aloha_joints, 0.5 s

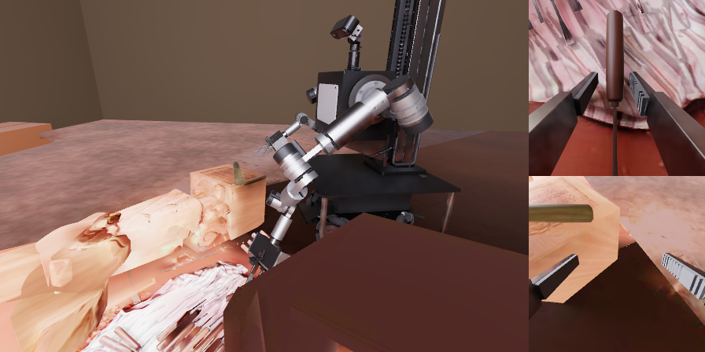R joints 65 -70 -69 -138 28 65 2, 317 -399 294, 79 0 -62, 0 -100 0, 92. L joints -142 -87 28 67 -25 -73 56, 410 295 20, 51 30 -81, 41 -91 -7, 34. Camera 436 1045 702, -10 -93 -34, -99 10 0
[-2.483, -1.511, 0.490, 1.174, -0.436, -1.267, 0.977, 0.37, 1.135, -1.215, -1.199, -2.409, 0.492, 1.126, 0.036, 1.00]

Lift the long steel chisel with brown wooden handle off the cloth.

[-2.483, -1.511, 0.490, 1.174, -0.436, -1.267, 0.977, 0.00, 1.135, -1.215, -1.199, -2.409, 0.492, 1.126, 0.036, 0.56]
